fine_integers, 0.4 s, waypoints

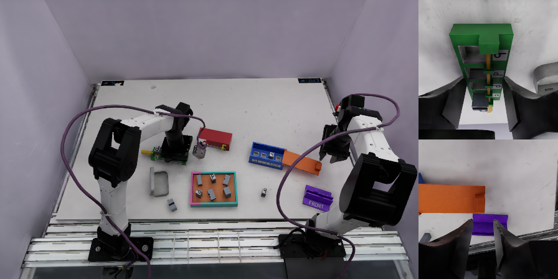R 266 -392 112, 24 -8 -97, -33 -94 0, 31. L 347 171 23, 0 0 -100, -98 19 0, 54. Camera -172 7 881, 56 1 -83, -2 -100 -2
26588,-39176,11188,30333,-5164,3882,3072,34660,17064,2257,-20051,24178,-12,5385

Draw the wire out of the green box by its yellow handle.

26978,-37075,12878,30605,-4251,4224,3540,34715,16946,2355,-20172,24088,-7,7826
